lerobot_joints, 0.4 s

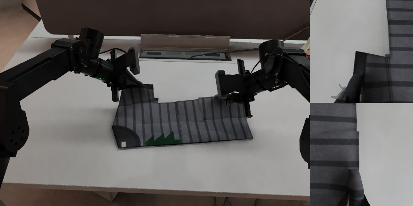R joints 0 139 123 -47 -33 -95, 568 -210 62, 36 54 -76, 88 8 47, 12. L joints -11 143 131 -39 36 64, 578 70 88, 35 -69 -63, -93 -16 -33, 12. Camera -33 -36 608, 71 5 -70, 7 -100 0
{"right_j1.pos": 0.1, "right_j2.pos": 139.2, "right_j3.pos": 123.3, "right_j4.pos": -47.1, "right_j5.pos": -33.0, "right_j6.pos": -95.1, "right_grip.pos": 13, "left_j1.pos": -10.7, "left_j2.pos": 143.2, "left_j3.pos": 130.8, "left_j4.pos": -38.6, "left_j5.pos": 35.6, "left_j6.pos": 63.9, "left_grip.pos": 14}

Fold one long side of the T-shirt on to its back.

{"right_j1.pos": 0.1, "right_j2.pos": 136.8, "right_j3.pos": 120.5, "right_j4.pos": -45.4, "right_j5.pos": -32.8, "right_j6.pos": -94.5, "right_grip.pos": 0, "left_j1.pos": -11.1, "left_j2.pos": 141.8, "left_j3.pos": 131.2, "left_j4.pos": -41.1, "left_j5.pos": 34.9, "left_j6.pos": 63.6, "left_grip.pos": 0}
